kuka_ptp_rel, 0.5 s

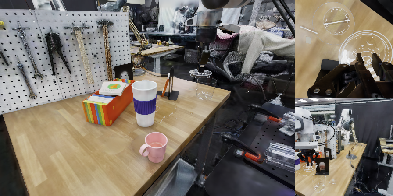R joints -47 -4 41 -153 6 149 -51, 416 -51 167, 0 -1 -100, -62 78 0, 22. Camera 111 532 346, 67 -58 -46, -67 -75 -2

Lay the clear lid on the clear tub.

PTP_REL {A1 -0.83, A2 0.53, A3 -0.67, A4 1.30, A5 -1.01, A6 -0.83, A7 1.72}
GRIP(0.0)
